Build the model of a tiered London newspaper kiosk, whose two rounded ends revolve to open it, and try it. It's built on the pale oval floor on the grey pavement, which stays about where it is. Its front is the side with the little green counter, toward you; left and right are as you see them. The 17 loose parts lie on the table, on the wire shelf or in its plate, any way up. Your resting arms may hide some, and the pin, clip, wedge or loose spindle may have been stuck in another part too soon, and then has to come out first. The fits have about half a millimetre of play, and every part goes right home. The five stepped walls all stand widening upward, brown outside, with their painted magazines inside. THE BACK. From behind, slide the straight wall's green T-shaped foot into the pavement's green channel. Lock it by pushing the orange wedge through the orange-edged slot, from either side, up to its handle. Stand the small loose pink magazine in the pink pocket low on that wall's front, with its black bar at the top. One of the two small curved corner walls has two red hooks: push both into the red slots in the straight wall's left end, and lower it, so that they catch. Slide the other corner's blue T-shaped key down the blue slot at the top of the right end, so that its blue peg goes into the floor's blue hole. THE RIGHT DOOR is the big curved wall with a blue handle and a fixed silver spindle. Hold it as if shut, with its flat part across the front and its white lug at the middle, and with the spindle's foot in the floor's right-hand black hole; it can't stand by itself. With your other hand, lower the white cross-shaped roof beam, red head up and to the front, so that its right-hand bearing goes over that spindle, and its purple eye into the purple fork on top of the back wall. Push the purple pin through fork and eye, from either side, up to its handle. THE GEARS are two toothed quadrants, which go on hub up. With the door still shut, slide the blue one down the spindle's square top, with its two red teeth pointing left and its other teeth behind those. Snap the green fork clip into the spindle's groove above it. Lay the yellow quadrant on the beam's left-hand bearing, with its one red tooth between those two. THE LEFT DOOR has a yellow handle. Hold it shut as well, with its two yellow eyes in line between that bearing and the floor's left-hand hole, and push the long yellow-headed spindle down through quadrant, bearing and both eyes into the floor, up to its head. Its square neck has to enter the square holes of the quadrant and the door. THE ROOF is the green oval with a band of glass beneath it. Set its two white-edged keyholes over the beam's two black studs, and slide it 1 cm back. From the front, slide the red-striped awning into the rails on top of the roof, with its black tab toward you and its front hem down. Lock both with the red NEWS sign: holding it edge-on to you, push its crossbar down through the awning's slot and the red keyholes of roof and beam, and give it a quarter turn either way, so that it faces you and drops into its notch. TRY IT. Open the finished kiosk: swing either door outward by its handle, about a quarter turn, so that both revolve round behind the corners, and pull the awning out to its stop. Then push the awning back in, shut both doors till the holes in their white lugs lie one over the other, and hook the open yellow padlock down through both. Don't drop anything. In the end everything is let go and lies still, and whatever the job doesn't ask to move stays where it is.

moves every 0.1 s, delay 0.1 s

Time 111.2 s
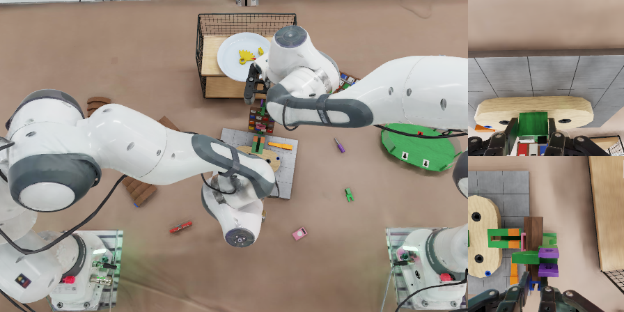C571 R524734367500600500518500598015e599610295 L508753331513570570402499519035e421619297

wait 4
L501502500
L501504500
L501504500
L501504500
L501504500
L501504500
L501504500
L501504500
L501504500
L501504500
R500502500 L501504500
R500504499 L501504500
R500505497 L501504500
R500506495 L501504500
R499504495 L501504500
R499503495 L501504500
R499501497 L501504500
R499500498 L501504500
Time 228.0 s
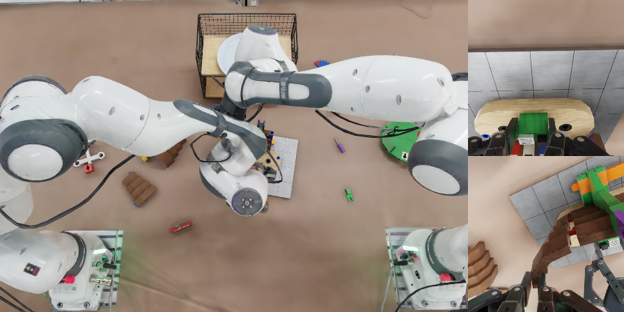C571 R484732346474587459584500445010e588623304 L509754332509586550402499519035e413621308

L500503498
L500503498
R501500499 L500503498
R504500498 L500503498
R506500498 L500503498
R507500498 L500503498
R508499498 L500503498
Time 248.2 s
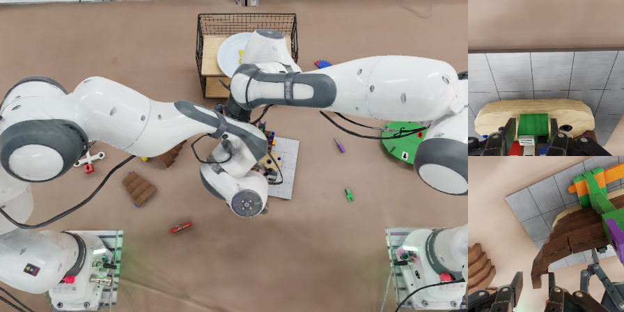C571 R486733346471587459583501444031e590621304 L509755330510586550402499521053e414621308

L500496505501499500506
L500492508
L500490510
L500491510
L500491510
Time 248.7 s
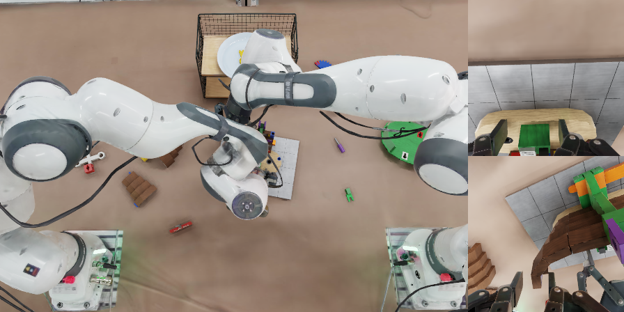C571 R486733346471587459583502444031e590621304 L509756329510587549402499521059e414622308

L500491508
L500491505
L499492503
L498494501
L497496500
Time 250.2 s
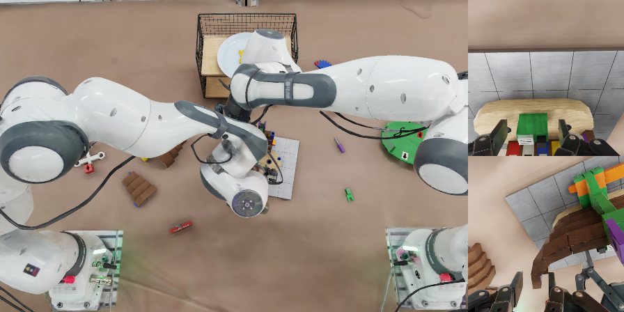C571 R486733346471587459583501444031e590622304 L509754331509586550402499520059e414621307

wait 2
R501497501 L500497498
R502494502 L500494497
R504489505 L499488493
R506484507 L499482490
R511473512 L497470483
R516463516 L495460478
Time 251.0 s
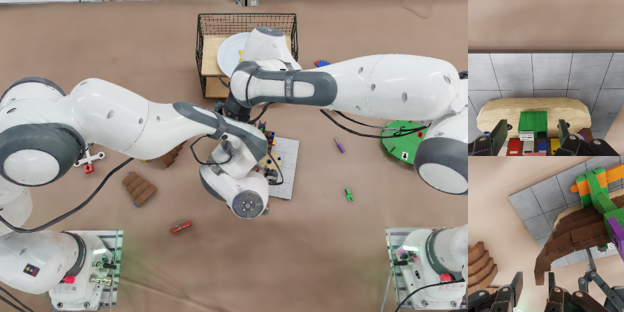C571 R486732347471586459583502445031e591621304 L509751329509586550402499518059e413618305

R527457517502499499500 L474462479498496499500
R537455516504498498500 L452466482496491498500
R549464510506496497500 L429481490493484497508
R558475503508494496500 L415492496491480496508
R564484497509493496500 L409500499491476496514
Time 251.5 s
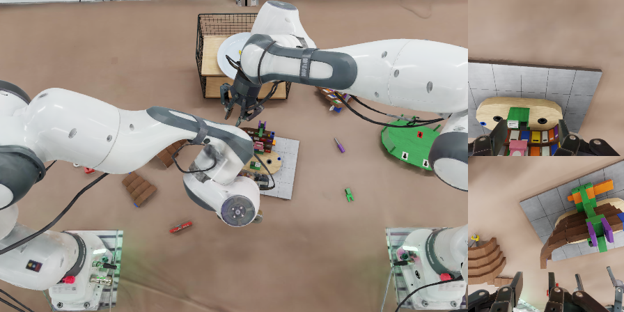C571 R494717355470587460585505447031e597616303 L494741320503590544400501505066e403606291

R568489492509493496500 L409502498491475495506
R570490491509493496500 L411501497493474496510
R570489492510493496500 L413499497495475497505
R569489493511493496500 L414497500497477498505
R568489493511493497500 L415496502499478499500
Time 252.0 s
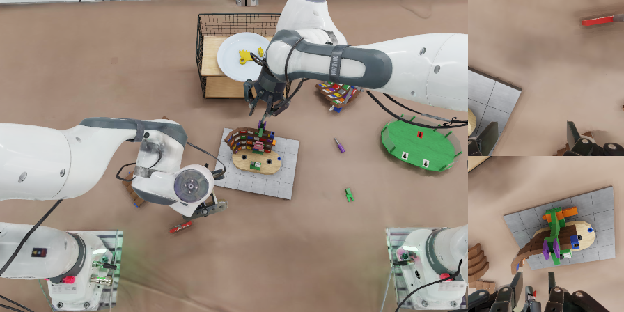C571 R511714355476590464589506455031e605608297 L462745317493596527405501470077e393597272

R568489492511494497500 L417496503500478499500
R568489492511493497500 L420497500499478499500
R568489492510493497500 L422500496497478500500
R568488492510493497500 L422502494496479501500
R567489493510493497500 L435503494496483501500
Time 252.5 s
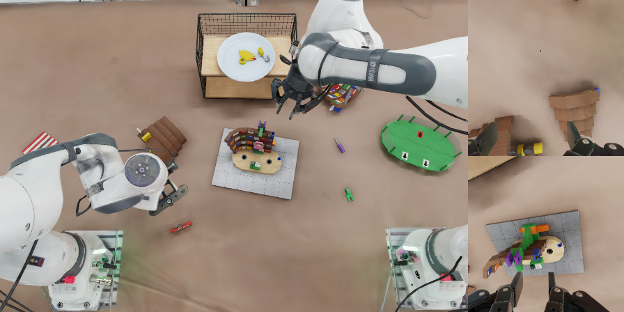C571 R531711355480594471593508464031e616600289 L428745317484597519421499438077e386595249

R566489493511493497500 L449502496495487504500
R550492492509495497500 L467503493497494502500
R550492492508495497500 L481504491498499502500e451494543
R552492492509494497500 L488505489e448495547
R559492494509493497500 L492508487499502502500e456497544
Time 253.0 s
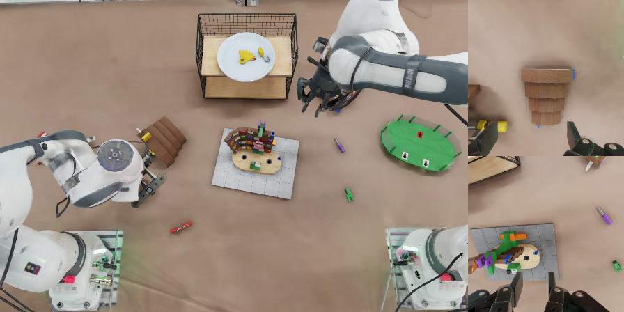C571 R549707355485596477596509473031e627596280 L414743319482597513433498426077e376594249

R563490494510493497500 L492510487499502503500e469498536
R565489493510493497500 L491511488498502504500e484499526
R565488491510493497500 L490510492499503505500
R564489490510492497500 L489508496500503505500
R563489490510492496500 L488507498500503505500
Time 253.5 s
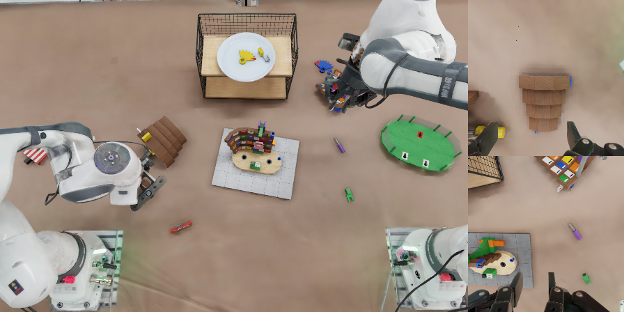C571 R568704356490598484598508482031e636594272 L415744316484598512433498426077e366594257

R562490489509492496500 L488507498500502505500
R562490489509492496500 L490507497500502505500
R562490489508492496500 L494505498500502504500
R562490488508492496500 L497504499
R561490488508492496500 L500502502
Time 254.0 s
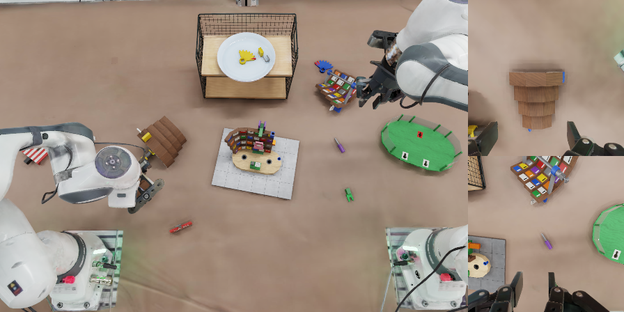C571 R586701357494599491600505491031e644594262 L412745315480597513431496427077e365594257

R560490488508492496500 L502501503
R551492488508493497500 L503499504
R542493488507494497500 L505497505
R528497488505496498500 L506496506
R518499488504497498500 L506496506
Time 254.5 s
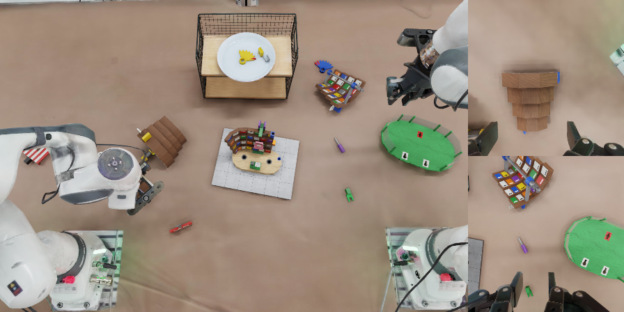C571 R603697357498600497600502500031e650595253 L411747314478597512431494428077e367594258

R512501489503498498500 L505497505
R510502491502498498500 L503498503
R509501491502499498500 L502499501
R509501492502499498500
R508500492
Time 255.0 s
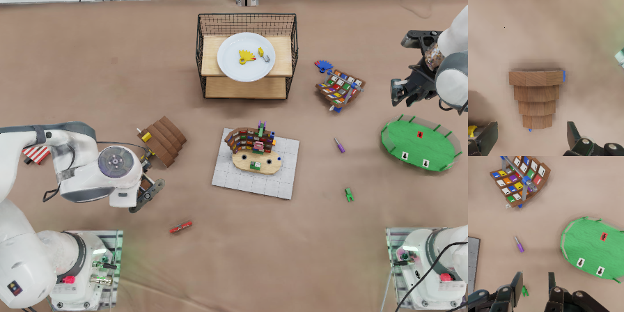C571 R605697356499600498600501501031e651596250 L412746315479597513431495428077e367594258

R505499494
R503499496
hold
hold
R499501502
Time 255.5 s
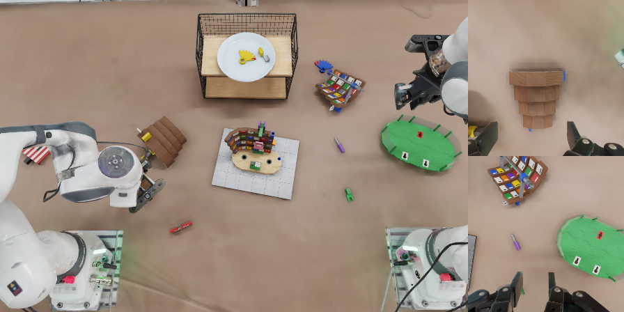C571 R607697353499600500600501503031e653597247 L412746315479597513431495428077e367594258

R499501503
R499501503
R499501503
R499501503
R499501503
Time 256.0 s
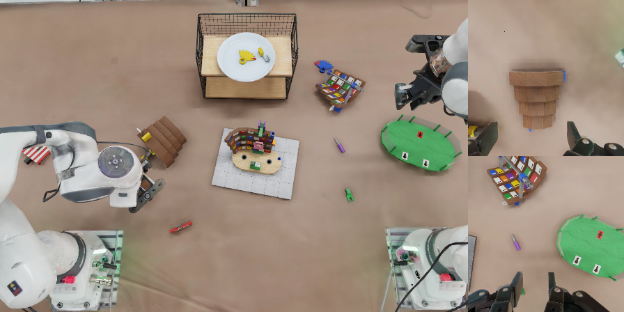C571 R607697353499600500600501502031e653597247 L412746315479597513431495428077e367594258

R498501503
R499501503
R499501503
R499501502
R499501502
R499501502
R499500502
R499499502
R499498501
R499498501
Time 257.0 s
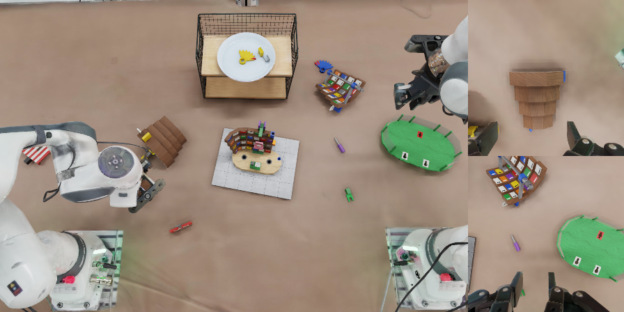C571 R607697354499600500600501502031e653597247 L412746315479597513431495428077e367594258

hold
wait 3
L499505500
L499509500
L497517501499500499500
L495524502
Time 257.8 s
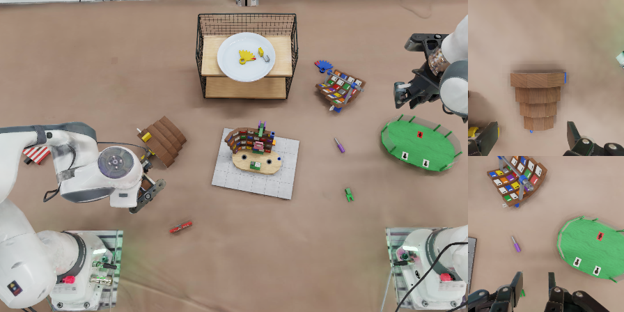C571 R607697354499600500600501502031e653597247 L413746315480597513431496428077e368594259

L493526503499501500500
L492526504
L492523504
L493520506
L495518508
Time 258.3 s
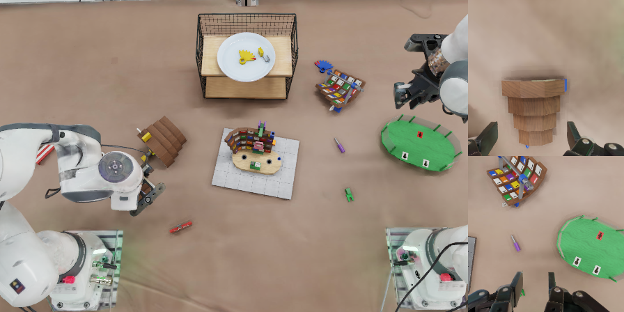C571 R607697354500600500600501502031e653597247 L411755314482598512430496428077e377594267

L496517510
L496517510
L496517509
L496516509
L496515508
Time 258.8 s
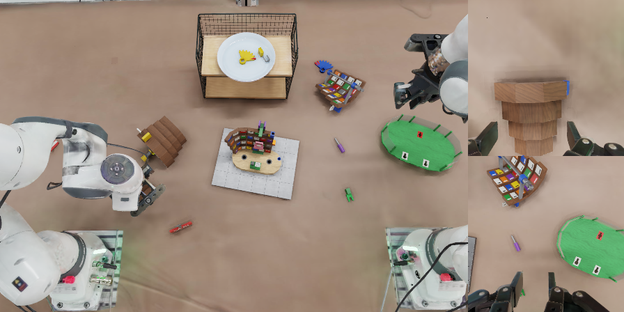C571 R607697354500600500600501502031e653597247 L410759315482597513430496428077e383595274

L497512508
L497510508
L497507508
L497505507
L497503507
